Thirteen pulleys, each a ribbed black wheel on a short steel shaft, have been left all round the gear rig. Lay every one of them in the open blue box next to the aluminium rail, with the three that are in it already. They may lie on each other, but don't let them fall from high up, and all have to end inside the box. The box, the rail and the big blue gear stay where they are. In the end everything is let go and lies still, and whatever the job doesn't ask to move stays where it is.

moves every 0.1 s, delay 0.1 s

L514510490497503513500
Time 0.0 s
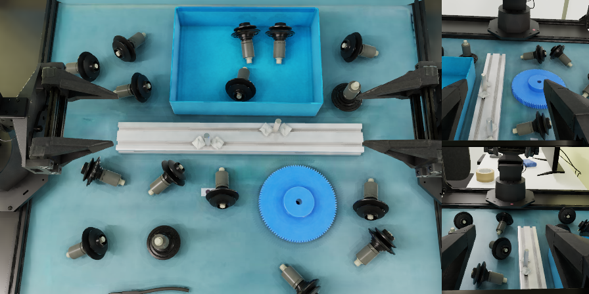C574 R541630294400494500500498600061 L456633295600505500500497400062

L528520479495506526500
L534526466494509536500
L534530460494509541500
L526532456496507543500
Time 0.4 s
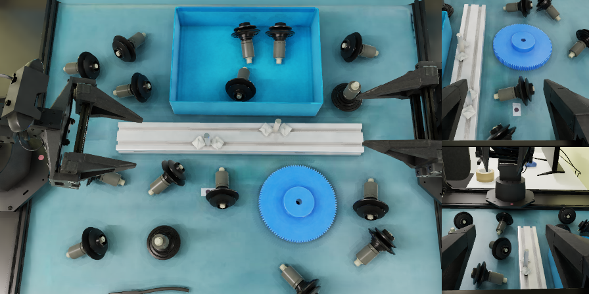C574 R541630294400494500500498600061 L465643287592539491495491401062

L520533455498506544500
L510533455502505544500
L503533456504504543500
L494532456507503543500
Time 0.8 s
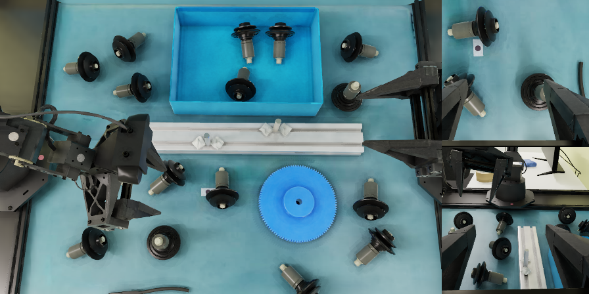C574 R541630294400494500500498600061 L470659271555582486494487401062

L488530458510503542500
L486525466511502535500
L487519472510502527500
L493507485506500514500
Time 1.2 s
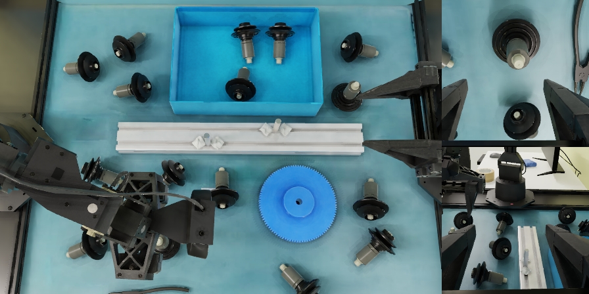C574 R541630294400494500500498600061 L464674256503600498495499400062

L499497493502499504500
L503491498
L504490500
L504490500
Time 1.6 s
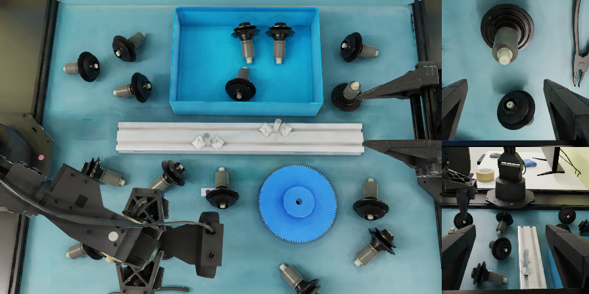C574 R541630294400494500500498600061 L463676255497600501494501400062

L504490500
L503490500
L502492501
L502493501
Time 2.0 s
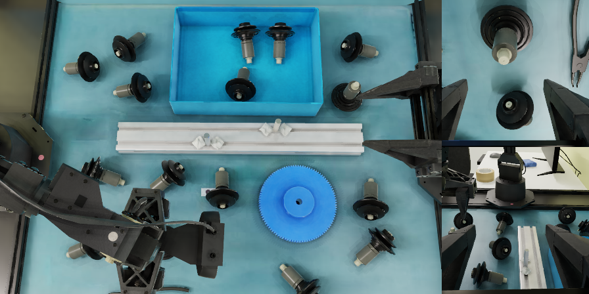C574 R541630294400494500500498600061 L464674254498600501495501400062

L501495501
L501497500
hold
hold
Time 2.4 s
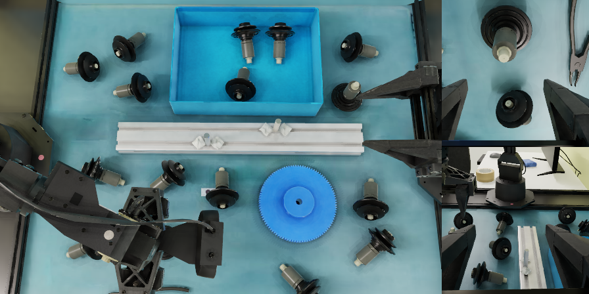C574 R541630294400494500500498600061 L464673254499600500495500400062

hold
L501518501500500501494
L502536501500500500494
L499546502
L497547503
L496537503501501503500
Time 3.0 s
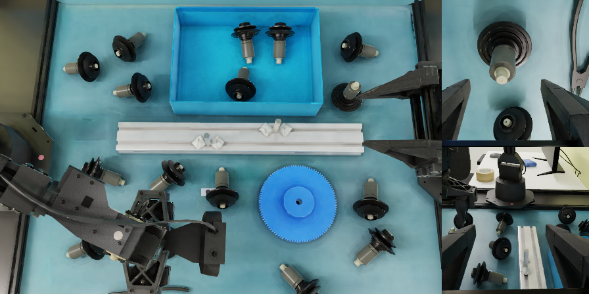C574 R541630294400494500500498600061 L466683254502600499495499400057

L495530504501501503500
L494521503501501503500
L494515502501500503500
L494512502501500503500
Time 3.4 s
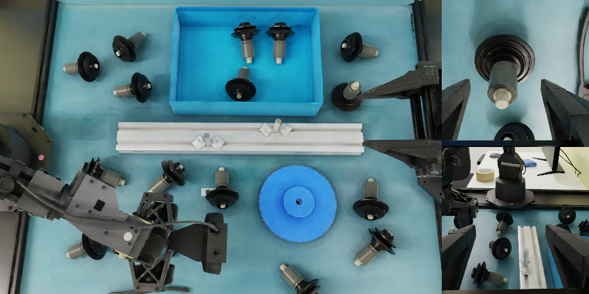C574 R541630294400494500500498600061 L466687254502600499495499400057

L494511502501500503500
L494511502501500503500
L493511502501500504500
L495507502
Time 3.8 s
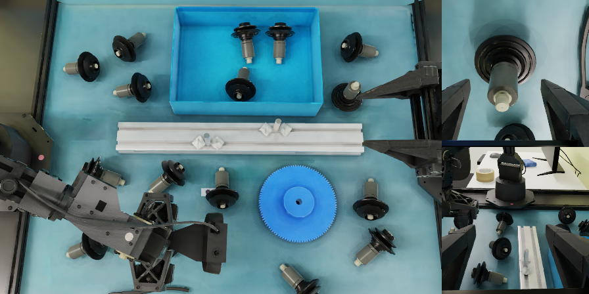C574 R541630294400494500500498600061 L466689255501600499496499400057

L497504501
L498502501
hold
hold
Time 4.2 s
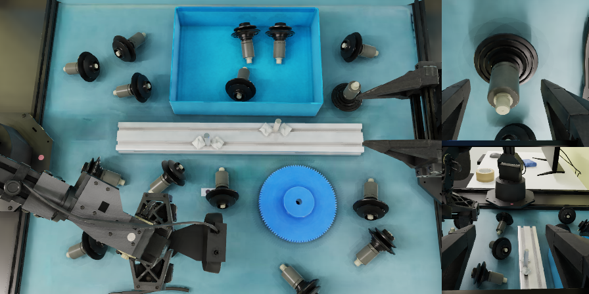C574 R541630294400494500500498600061 L465690255499600500496500400057

hold
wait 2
R495507506502502494500 L500500500500501499460
R491514513503505488500 L500500500500501499460
R487518522505508482500 L500500499500500500460
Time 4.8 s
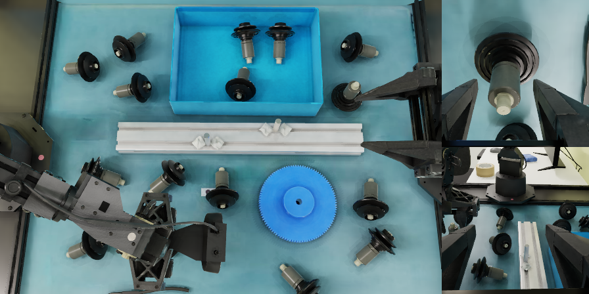C574 R541632294400499500500497600061 L464690255499600500495500400035

R486519527506509479500 L500499499500500500476
R488522529507509476500 L501499499500500500476
R490522530507508476500 L501499499500500500476
R494522530505508475500 L501486501
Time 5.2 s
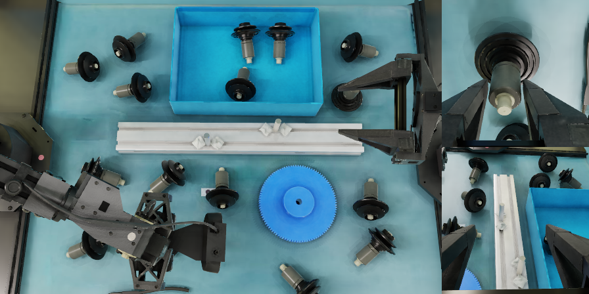C574 R536644304406531512509489599061 L464690255499600500495500400026

R498523530504507475500 L502473503
R502521529503506475500 L506455518499504498490
R505521529501506475500 L511441532498507497490
R508519527499505475500 L515446551498519497490
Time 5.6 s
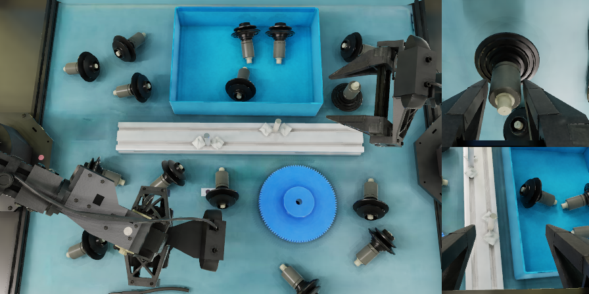C574 R537654313422559520511481598061 L464680260496600501489500401026

R511518526498504474500 L516456563499530497490
R515516525497504475500 L516468569499536497490
R517516524496504475500 L516474572499538497490
R519514521495503475500 L516478573499539497490
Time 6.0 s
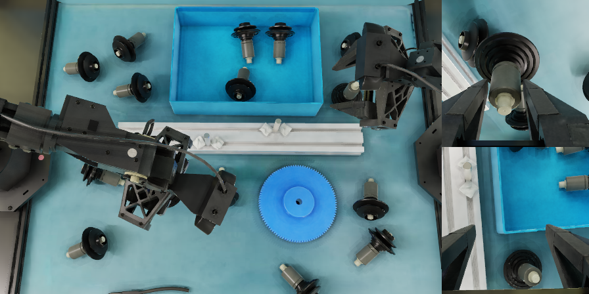C574 R541662320444580520509481598061 L468671281496600500452498412026

R521513519494502475500 L516480573499539497490
R524511517492501476500 L516483573499539497490
R525510517491501477500 L516487573500539498490
R524508513490501479500 L515495572500539499490
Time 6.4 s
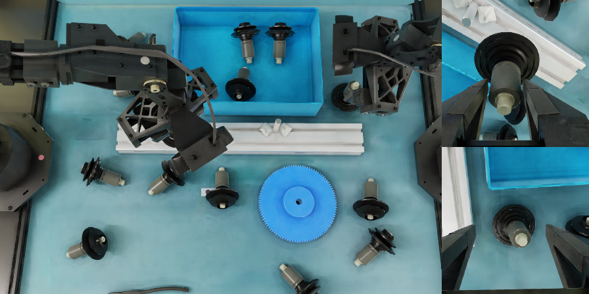C574 R551670326477596512505489599061 L473665310498600500410498456026

R521506511490501481500 L515500571500539499490
R517503508491500486500 L512510556499532499490
R514502507492500489500 L509518540499525499490
R507498505496500495500 L507512519500514499490
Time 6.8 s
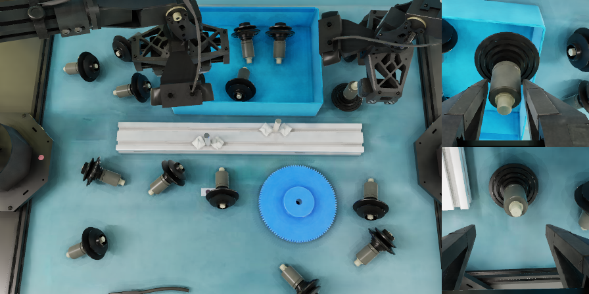C574 R558673329498600500505500600061 L476669332497600500400497499026

R502496504 L506504506500505499490
R499495503 L505498501
R498495503 L504497500
R498495502 L504497500
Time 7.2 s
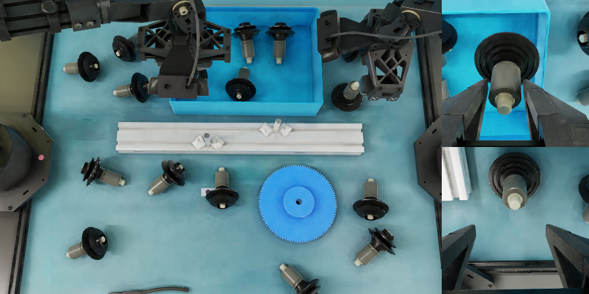C574 R559674329500600498505502600061 L477671333497600500400497503026

R498494502 L504497500
R499495502 L503498500
R499496502 L501499499
R500497501
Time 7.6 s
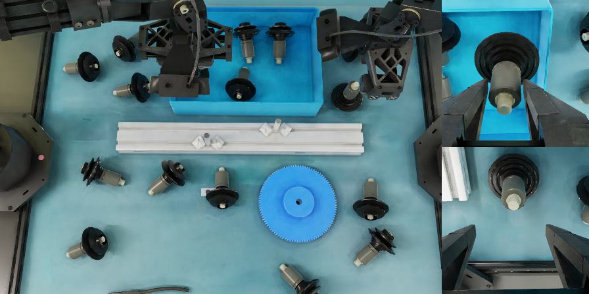C574 R558673330499600498505502600061 L478670334498600500400498503026

hold
hold
hold
hold
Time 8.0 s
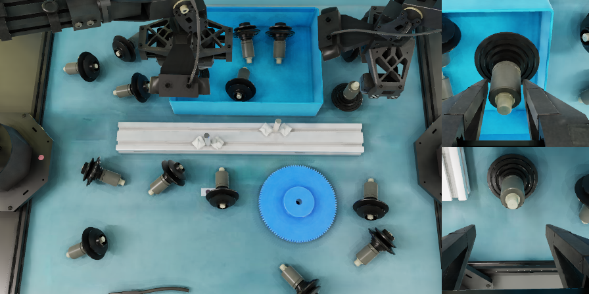C574 R558672330499600499505501600061 L478670333498600500400498503026

hold
R499518501500500500495 L499520500
R498536501500500500495 L498541500
R499543500 L496549499
R502541498 L494545499
R503532497 L495532499
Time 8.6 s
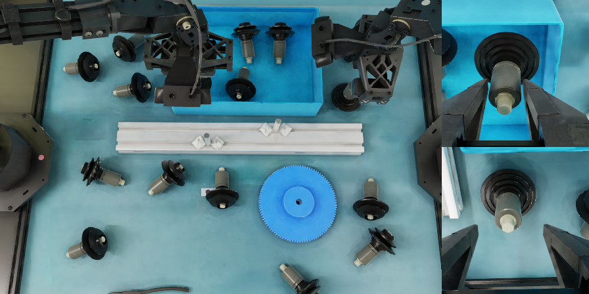C574 R556683331497600500505500600057 L478683334500600501400500503026

R503525497 L495523499
R504516497 L495514499
R504510496 L495508499
R505507496 L495505499
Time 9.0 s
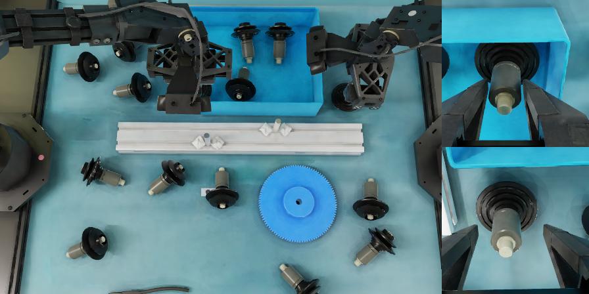C574 R556687331497600500505500600057 L478687334500600501400500503026

R505507496499500497500 L495505499
R505507496 L496505499
R505506496 L496504499
R504505496 L498502500
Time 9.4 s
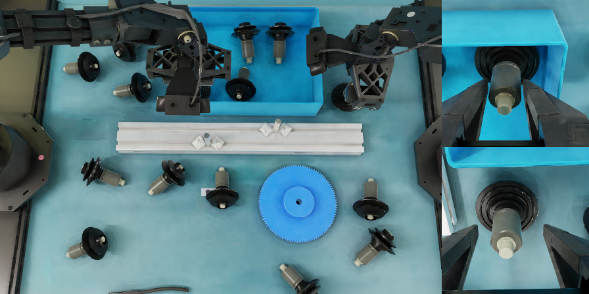C574 R556688331498600500505500600057 L477688333499600500400499503026

R501503498
R501502499
hold
hold
